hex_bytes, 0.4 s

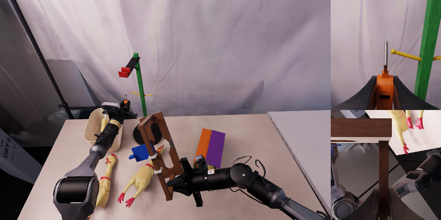R 10 581 222, -90 43 4, 33 75 -57, 9. L -202 578 617, 24 -2 97, 97 -2 -24, 18. Camera 894, -1 71 70, 100 2 0

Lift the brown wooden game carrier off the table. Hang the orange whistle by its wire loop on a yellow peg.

72375F7A68C277AA42FFF800800800800800800FFF
